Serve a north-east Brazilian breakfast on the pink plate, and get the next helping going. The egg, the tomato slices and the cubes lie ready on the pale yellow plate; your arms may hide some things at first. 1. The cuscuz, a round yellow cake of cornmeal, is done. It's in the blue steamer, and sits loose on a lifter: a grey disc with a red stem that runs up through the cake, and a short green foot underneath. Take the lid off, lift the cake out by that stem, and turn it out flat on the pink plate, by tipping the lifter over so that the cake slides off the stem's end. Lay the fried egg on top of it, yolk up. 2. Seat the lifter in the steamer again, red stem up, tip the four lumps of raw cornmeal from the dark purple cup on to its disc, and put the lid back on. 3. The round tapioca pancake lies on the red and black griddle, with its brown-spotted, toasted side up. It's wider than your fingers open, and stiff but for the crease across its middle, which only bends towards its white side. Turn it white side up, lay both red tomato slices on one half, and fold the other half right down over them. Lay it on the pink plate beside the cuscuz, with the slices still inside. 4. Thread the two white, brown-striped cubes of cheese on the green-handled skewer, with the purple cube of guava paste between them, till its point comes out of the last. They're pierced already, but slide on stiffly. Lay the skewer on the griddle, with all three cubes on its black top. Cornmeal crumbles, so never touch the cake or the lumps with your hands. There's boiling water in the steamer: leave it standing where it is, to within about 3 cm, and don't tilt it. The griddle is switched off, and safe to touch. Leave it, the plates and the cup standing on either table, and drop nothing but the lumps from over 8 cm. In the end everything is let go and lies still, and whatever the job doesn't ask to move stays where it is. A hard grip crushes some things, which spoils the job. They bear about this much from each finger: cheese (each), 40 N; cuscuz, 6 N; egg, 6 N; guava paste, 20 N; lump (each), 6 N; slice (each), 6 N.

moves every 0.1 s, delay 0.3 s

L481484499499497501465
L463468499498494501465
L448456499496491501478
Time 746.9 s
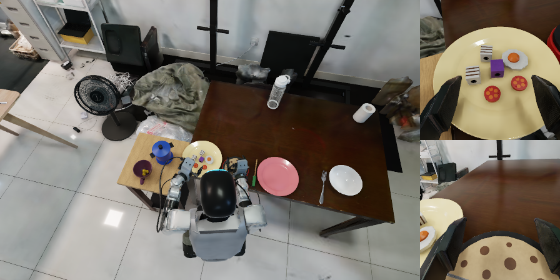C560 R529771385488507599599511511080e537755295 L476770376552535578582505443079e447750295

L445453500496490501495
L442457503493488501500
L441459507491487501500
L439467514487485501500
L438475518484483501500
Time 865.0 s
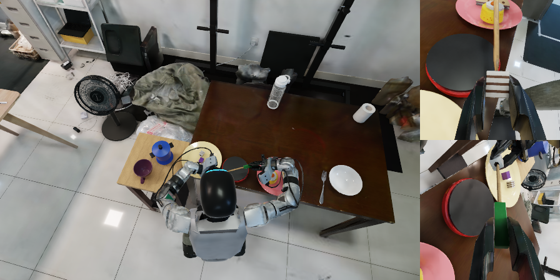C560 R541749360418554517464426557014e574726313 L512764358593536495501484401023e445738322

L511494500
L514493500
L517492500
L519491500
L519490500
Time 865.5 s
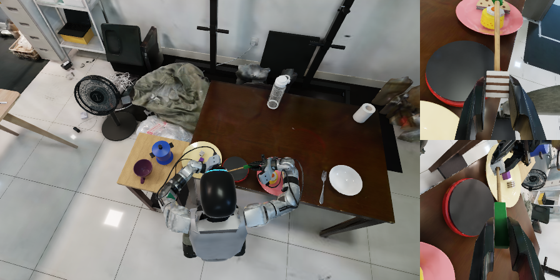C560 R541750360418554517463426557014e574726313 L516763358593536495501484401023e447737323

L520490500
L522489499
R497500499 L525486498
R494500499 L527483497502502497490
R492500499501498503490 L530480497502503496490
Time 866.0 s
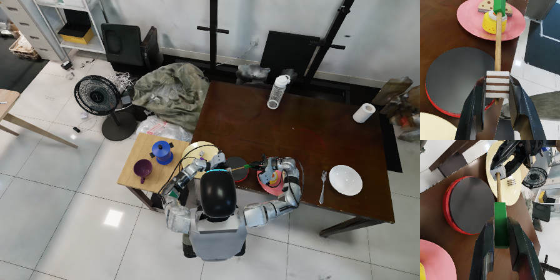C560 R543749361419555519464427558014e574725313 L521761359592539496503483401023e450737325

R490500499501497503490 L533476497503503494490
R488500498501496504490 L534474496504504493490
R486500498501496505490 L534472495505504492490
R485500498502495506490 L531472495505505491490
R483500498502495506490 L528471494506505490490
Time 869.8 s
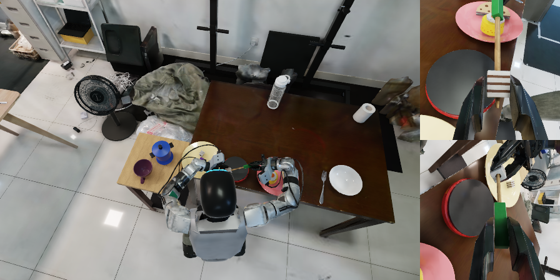C560 R541749360417554518464426557014e574726313 L520761359593536494500484401024e450737325

L500499500500500500479
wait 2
L505497500
L510495500
L514493501
L516492501
L517492501
L516493501
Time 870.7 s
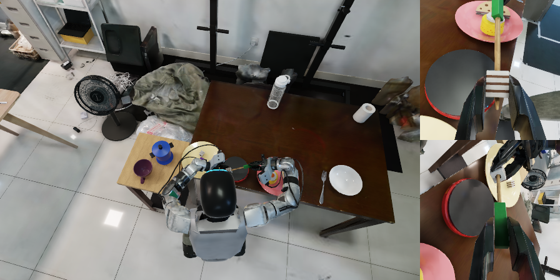C560 R541749360417554518464426557015e574726313 L521760359593537494500484401023e451737326

L516492501
L516492501
L516492501
L516492501
L515493501
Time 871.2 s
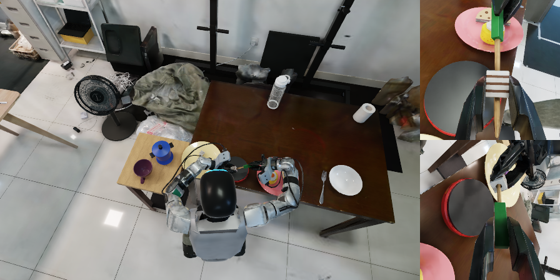C560 R541749360417553518464426557015e574726313 L527758360593537494500484401023e455736328

L514493501
L509495501
L505496501
L503497500501500500517
L503497501501500500517
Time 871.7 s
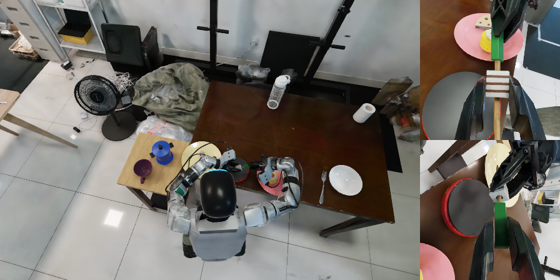C560 R541749360417554518464426557015e574726313 L533755360593537494500484401023e459735330

L503497500501500500514
L503497498
L502499498
hold
hold
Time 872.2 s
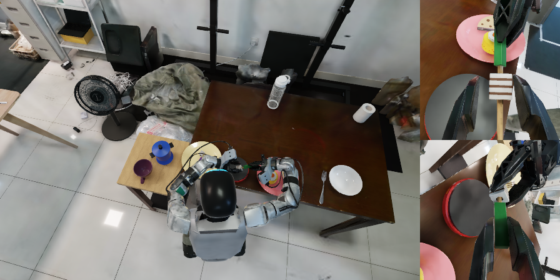C560 R541750360418554517464426557015e574726313 L533755361593537495501485401037e459734330

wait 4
L483492502
L466485504500499500500
L451493511499488504496
L448506516498478508500
L446518521498470512500
L445522525499466513500
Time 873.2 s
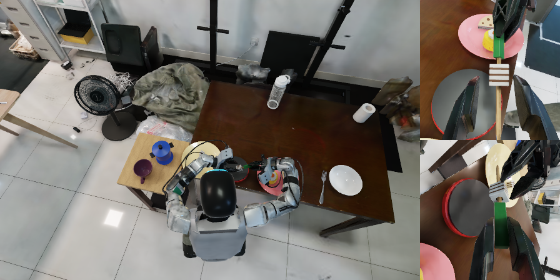C560 R541750360417554517464426557015e574726313 L526752362592538497503485401037e454734329

L441525527499463515500
L439525527499462515500
L436524526499462516500
L434524525499462516500
L445524525499468514500
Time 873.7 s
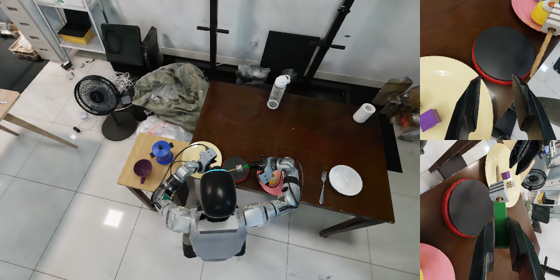C560 R541750360417554517464426557015e574726313 L503761369576554535549487414035e442737320

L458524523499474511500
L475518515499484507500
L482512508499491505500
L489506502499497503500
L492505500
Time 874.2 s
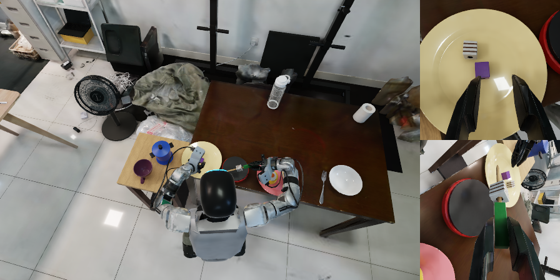C560 R541749360417554517464426557015e574726313 L483770378543566561583497444035e441741315

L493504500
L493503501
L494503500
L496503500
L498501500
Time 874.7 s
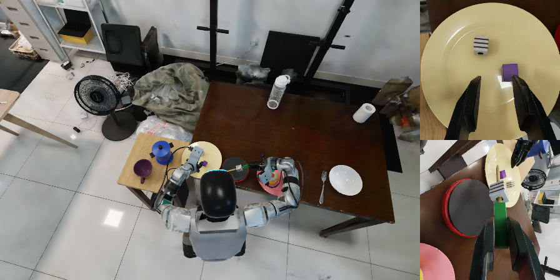C560 R541749360417554517464426557015e574726313 L481772379539568562585499448035e442741315

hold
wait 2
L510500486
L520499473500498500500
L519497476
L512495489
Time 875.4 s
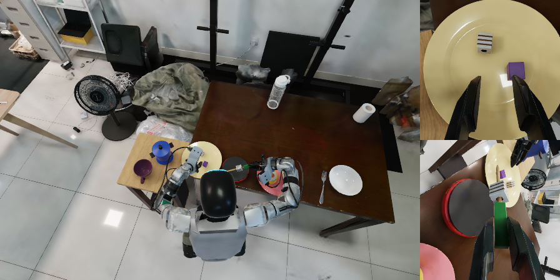C560 R541749360417554517464426557015e574726313 L480773379537569562586500449035e442741315

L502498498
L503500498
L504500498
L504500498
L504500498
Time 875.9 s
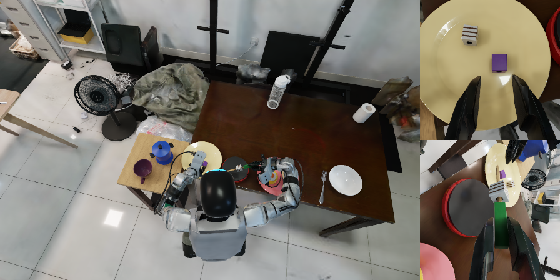C560 R541749360417554517464426557015e574726313 L484773373536569563587500451035e445745311

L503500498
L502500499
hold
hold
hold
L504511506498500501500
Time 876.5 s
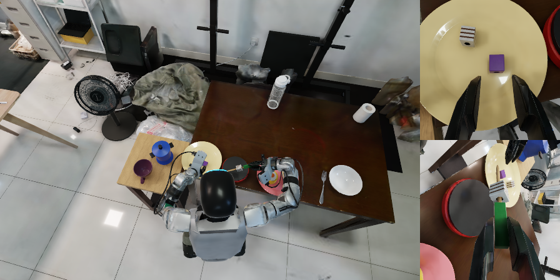C560 R541749360417554517464426557015e574726313 L485772373536568563587500450035e445745312

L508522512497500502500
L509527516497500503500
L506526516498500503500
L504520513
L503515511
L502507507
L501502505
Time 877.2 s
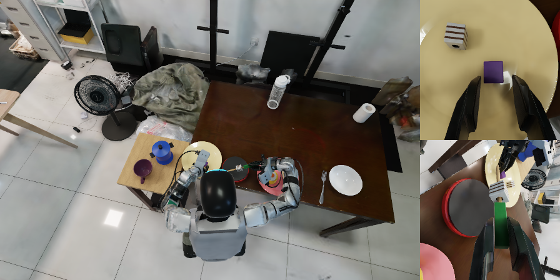C560 R541749360417554517464426557015e574726313 L488781377536572559586499450035e449745315

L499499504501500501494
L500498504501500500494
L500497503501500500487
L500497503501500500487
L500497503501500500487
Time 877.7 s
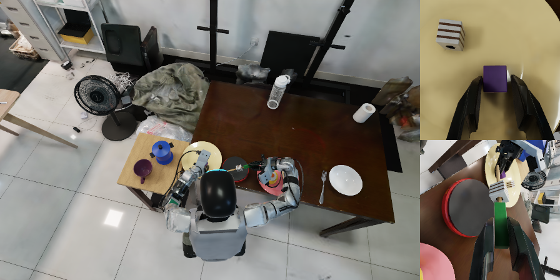C560 R541749360417554517464426557015e574726313 L489784379535573559587499450031e450744316

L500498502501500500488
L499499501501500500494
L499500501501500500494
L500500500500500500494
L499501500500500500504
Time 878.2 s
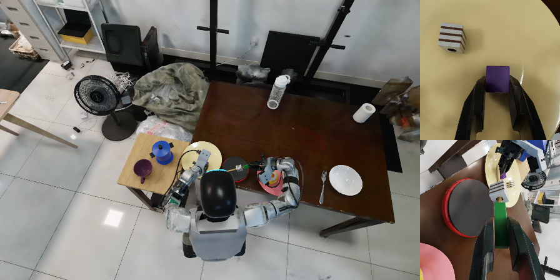C560 R541749360417554517464426557015e574726313 L489784379535572559586499450023e450744317

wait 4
L500483497500502499500
L501466496500504498500
L506464489501513494500
L511472483502521489500
L512484479502527487500
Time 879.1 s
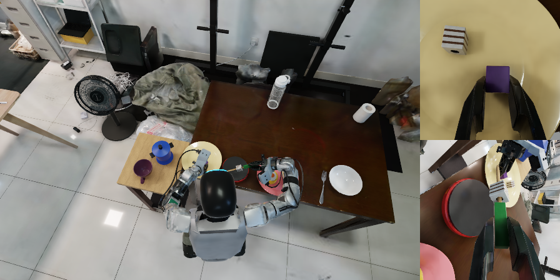C560 R541749360417554517464426557015e574726313 L488781379536572559586500449023e449744317

L517489476502529485500
L516492477503530485500
L513494478503529485500
L511494478503530485500
L510494477503530485500
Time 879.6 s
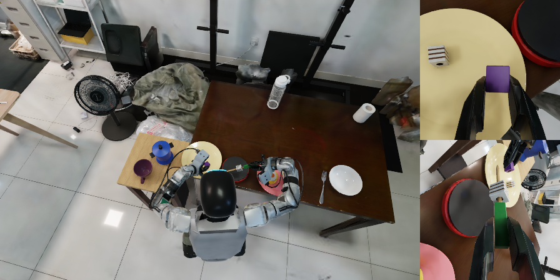C560 R541749360417554517464426557015e574726313 L492772372564563545564489424023e440739316

L510494476503531486500
L512492477504531485500
L523489482503524488500
L529487489502516491500
L521490495501508496500
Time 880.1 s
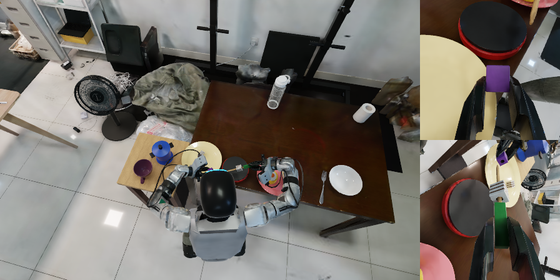C560 R541749360417554517464426557015e574726313 L497770361589544511520483404023e438738316

L510495498500503498500
L501498501
L501498502
L501498501
L501498501
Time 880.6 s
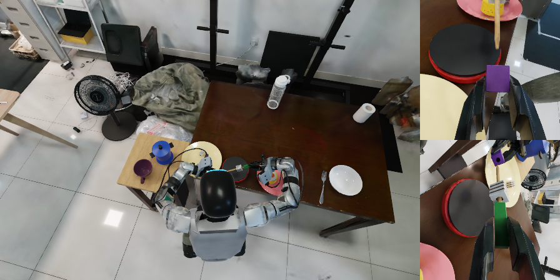C560 R541749360417554517464426557015e574726313 L505767358593536494500485401023e443739319

L501497501
L501497501
L501498501
L501498501
L501498501
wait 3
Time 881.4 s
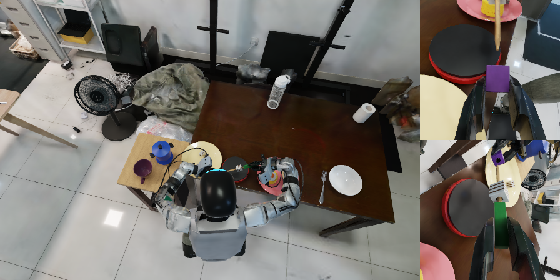C560 R541749360417554517464426557015e574726313 L506767358593535494500485401023e444738320

hold
L503501499500501501500
L505502498
L508501498
L510500498
L511498498
L511497499
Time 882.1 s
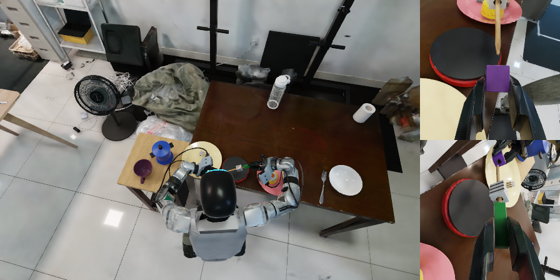C560 R541749360417554517464426557015e574726313 L507766358594535494500484401023e444738320

L510498499
L510498499
L509498498
L510498499
L510497499
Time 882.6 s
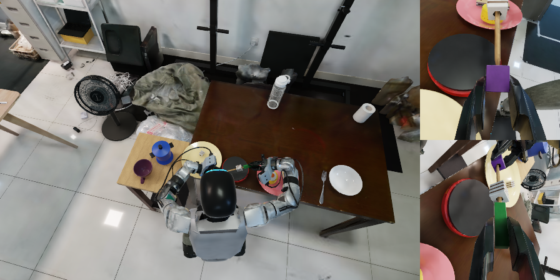C560 R541749360417554518464426557015e574726313 L511765358594535494500484401023e446738321

L511496499
L513495499
L516493499
L518492499
L519492499
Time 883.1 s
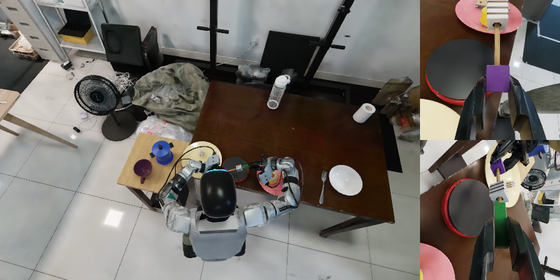C560 R541749360417554518464426557015e574726313 L515763358593536494500484401023e448738323

L519492499
L519492499
L517493499
L515493498
L509496499
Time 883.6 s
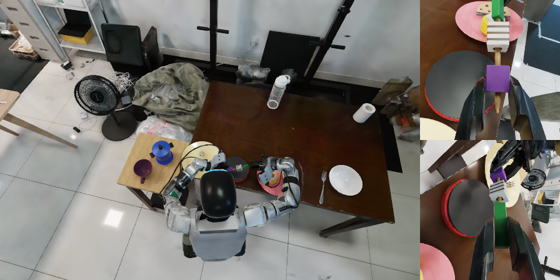C560 R541749360417554518464426557015e574726313 L522760359593537494500484401023e452738325

L505498499
L503498499500501500516
L502499499500501500516
L502499499500501500512
hold
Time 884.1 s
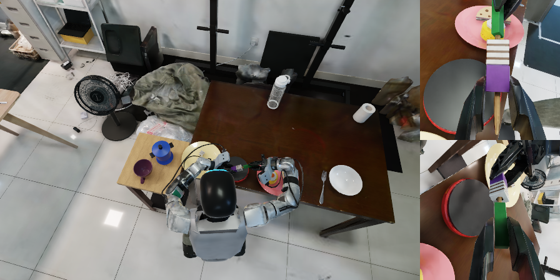C560 R541749360417554518464426557015e574726313 L526759359593537495501484401025e454737327

hold
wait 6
L483494502
L468486504500499500500
L456491515500490504495
L456500523500482507495
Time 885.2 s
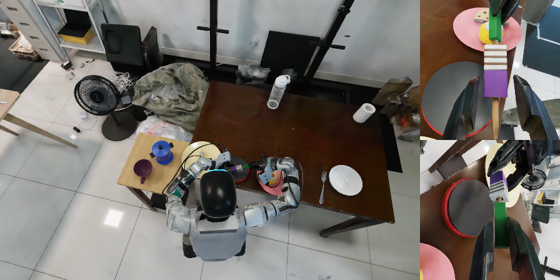C560 R541749360417554518464426557015e574726313 L526758359593536493499484401038e454737327

L454513533499473511500
L453519539499468513500
L450521542499465514500
L448521542499465515500
L444521541499464516500
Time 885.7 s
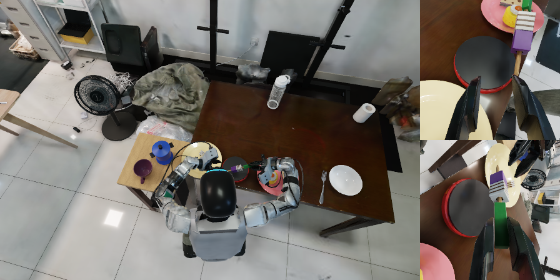C560 R541749360417554518464426557015e574726313 L508759367587547513523485404034e444735324

L443521540499464516500
L452523536499470514500
L465524531499476511500
L479516520500486507500
L487507511501493504500
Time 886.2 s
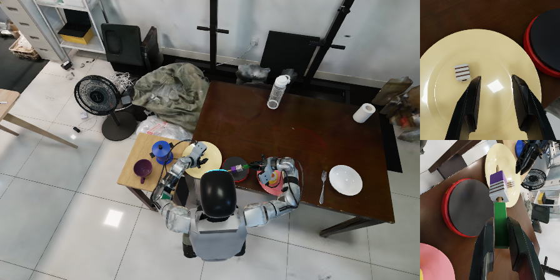C560 R541749360417554518464426557015e574726313 L487768383559564550569493428034e442735322

L492500505502497502500
L495499504
L496498503
L497499502
L497499502
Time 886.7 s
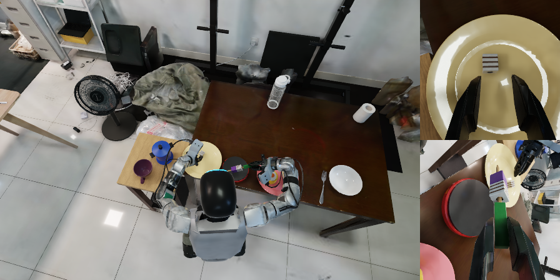C560 R541749360417554518464426557015e574726313 L481773389546568557579497439034e444736323

L498500501
hold
hold
hold
hold
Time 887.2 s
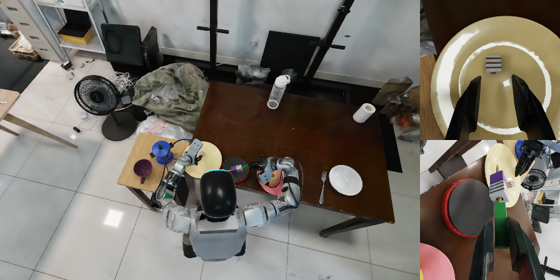C560 R541749360417554518464426557015e574726313 L480773389545568558580499440034e445736323

L503510505498500502500
L506519511497499503500
L508525513496498503500
L507526512496498503500
L506522510497499503500
L505519508
L502512504
L501506501
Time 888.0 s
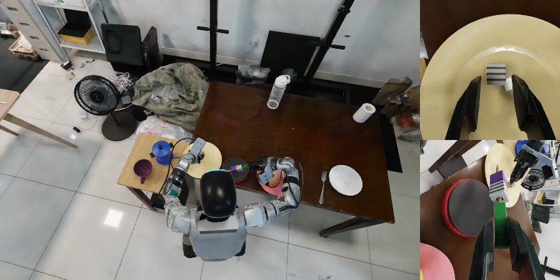C560 R541749360417554518464426557015e574726313 L483780394542571557581498442034e451735327

L501501500500501501467
L503499500500502500467
L503500500500502500478
L503500500500501500479
L502500500500501501479
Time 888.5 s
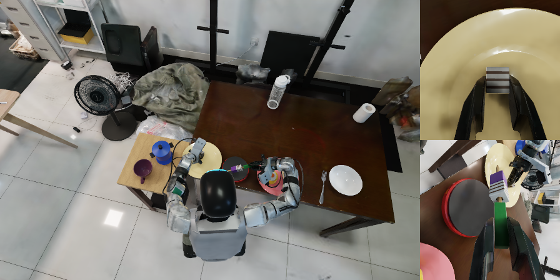C560 R541749360417554518464426557015e574726313 L483784396540572556582499443023e456734329

L502500500
hold
hold
hold
hold
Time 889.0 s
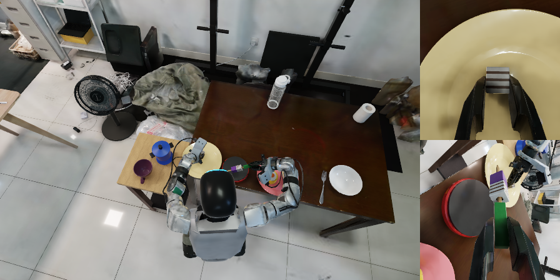C560 R541749360417554518464426557015e574726313 L484784396541572556581499442023e456734330

L501484499
L501468497501501499490
L507465483501511493490
L513473468501520488490
L519483453501531483490
L525486446502537480490
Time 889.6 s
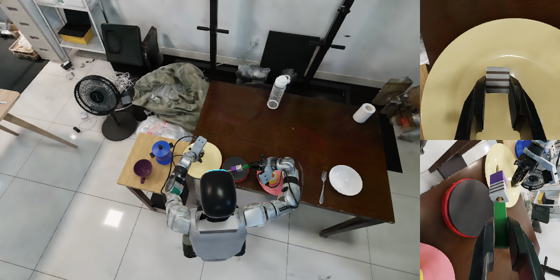C560 R541749360417554518464426557015e574726313 L484778395542572556580500440023e453734329

L526488444503539479490
L524488445503538479490
L522489446503537479490
L519491448503535481490
L525490462502525486490
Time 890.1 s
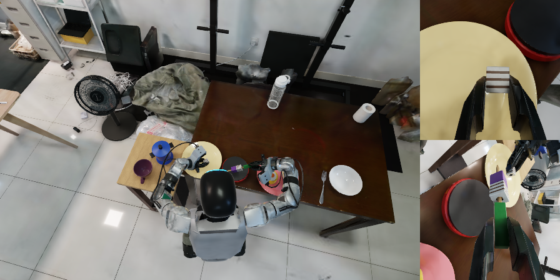C560 R541749360417554518464426557015e574726313 L492772375578556528542486411023e442736321

L532487475501516491490
L523491489500507495490
L510495496500502498490
hold
hold
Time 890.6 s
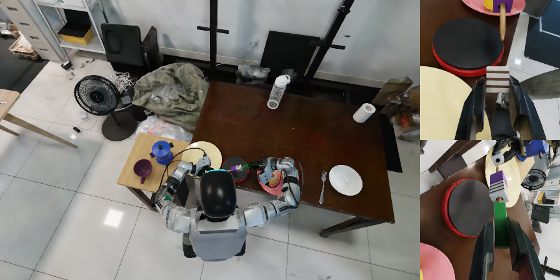C560 R541749360417554518464426557015e574726313 L504768358593537494500485401023e443738320

hold
hold
L502498501500499501490
L504498500499500503490
L508497500499500503490
L510496500
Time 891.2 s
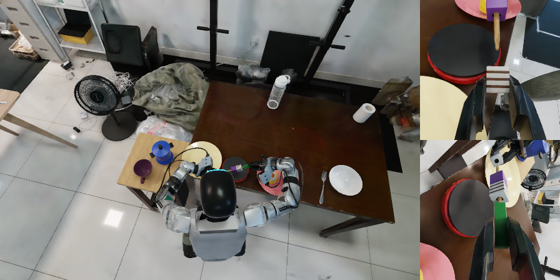C560 R541749360417554518464426557015e574726313 L506767358593537493498485401023e444738320

L511495500
L512494499
L512494500
L512494500
L511494500
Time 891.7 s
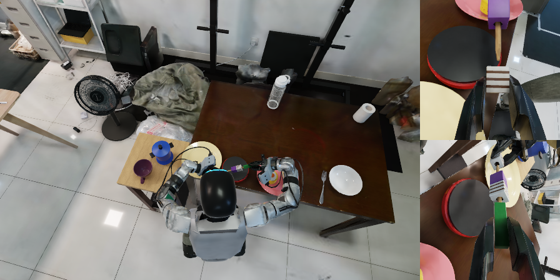C560 R541749360417554518464426557015e574726313 L509766358592540493499484401023e445738322

L511494499
L512494499
L512494499
L515493500
L517492500
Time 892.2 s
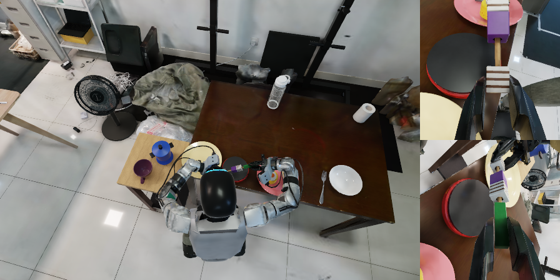C560 R541750360417554517464426557015e574726313 L513764358591540493499484401023e447737323

L517492500
L516492500
L513492499
R497499499 L511491499501501497490
R496499499 L510491498502501497517
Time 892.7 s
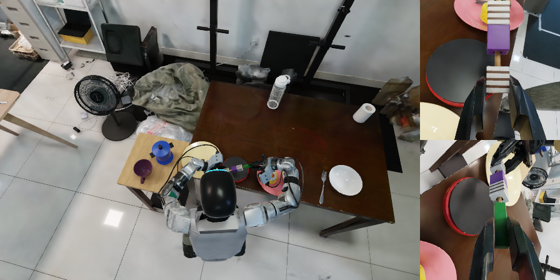C560 R542750361418554518464427558015e574726313 L517763359591542493500483401023e449737325

R496499499 L510491498502501497517
R496499499 L510491498502502497514
R501500500 L504496499
hold
hold
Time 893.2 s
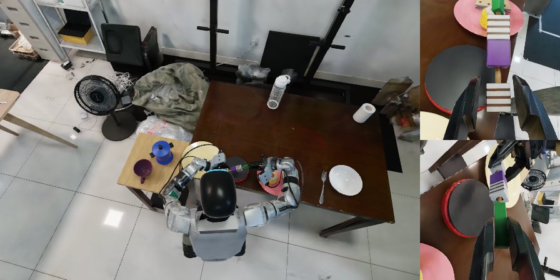C560 R541749360417554517464426557015e574726313 L520761359591541493500484401037e451737325

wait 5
L492504501
L484507501
L486506501
L492504501
L497501501500499500463
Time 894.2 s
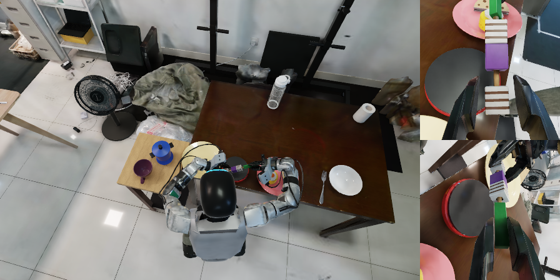C560 R541749360417554517464426557015e574726313 L520761359591540492498485401038e451737326

L497501501500499500463
L497501502500499500476
L497501501500499500479
L498501501500499500479
L498501501500499501479
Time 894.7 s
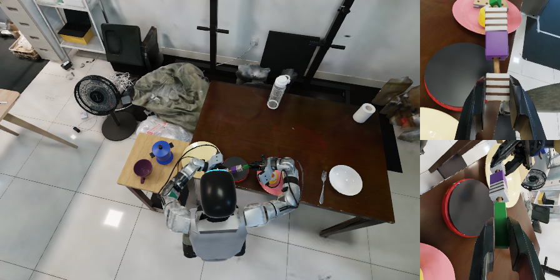C560 R541749360417554517464426557015e574726313 L517762358592539492498484401023e449737325

hold
hold
L503499501
L506498501
L509496500
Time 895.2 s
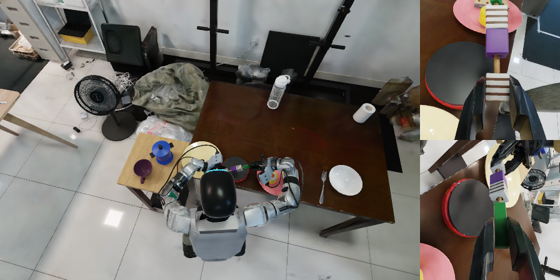C560 R541749360417554517464426557015e574726313 L517762358592539493499484401023e449737324

L511495500
L512494500
L512494500
L509495499
L506496500
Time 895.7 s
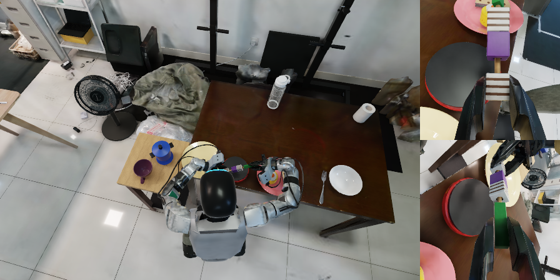C560 R542749360418554518464426557015e574726313 L518762359591540493500483401023e450737325

L506496499501501499517
L506496499501501498517
L506496499501501498514
L504497498
L502499499
